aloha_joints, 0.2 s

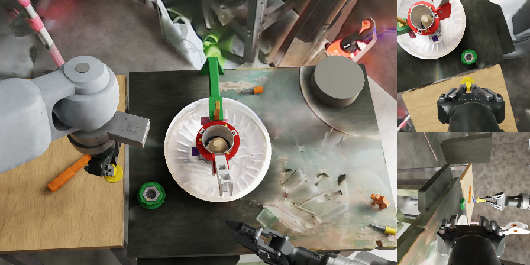R joints -32 29 -63 114 -50 -2 15, 323 17 71, 40 88 -26, 12 23 97, 53. L joints -22 -30 75 -107 -4 40 72, 416 254 91, 3 2 -100, -99 16 -3, 14. Camera 92 60 959, 43 4 -90, 8 -100 0
[-0.378, -0.524, 1.308, -1.875, -0.077, 0.707, 1.260, 0.14, -0.554, 0.511, -1.093, 1.988, -0.874, -0.034, 0.269, 0.53]

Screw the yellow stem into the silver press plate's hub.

[-0.676, -0.644, 1.684, -1.900, -0.403, 0.727, 0.995, 0.00, -0.554, 0.511, -1.093, 1.988, -0.874, -0.034, 0.269, 0.53]
